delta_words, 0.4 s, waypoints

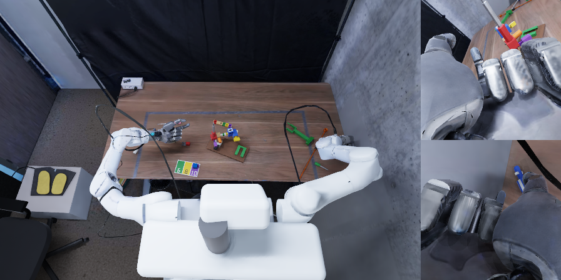R 733 1261 590, 50 75 -44, -71 6 -70, 38, tips -54 -141 240, -50 -188 240, -25 -147 137, -3 -149 133, 15 -155 126. L -156 1091 705, 92 -37 12, 38 93 -3, 29, tips -72 147 227, -71 184 227, -35 153 129, -16 156 127, 5 164 120. Camera 1321, -2 88 48, 100 2 0

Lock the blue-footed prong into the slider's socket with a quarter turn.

R left 3 up 4 away 9 tipaway 1 ccw 1 open 3t500499500i500501500 L right 0 open 2i500500500r500500500
